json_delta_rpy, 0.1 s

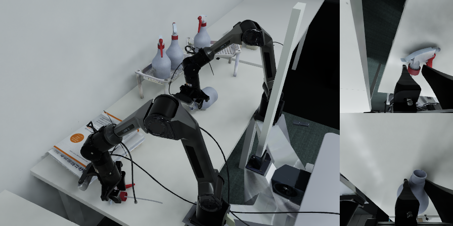R 285 -170 49, -5 -25 -97, 99 -15 -1, 38. L 278 375 33, -19 -8 -98, 34 -94 1, 39. Camera -174 795 834, 41 -67 -62, -85 -52 0

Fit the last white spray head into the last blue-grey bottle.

{"right": {"position": {"x": -0.6, "y": 0.1, "z": -0.2}, "grip": 0.00}, "left": {"grip": 0.41}}
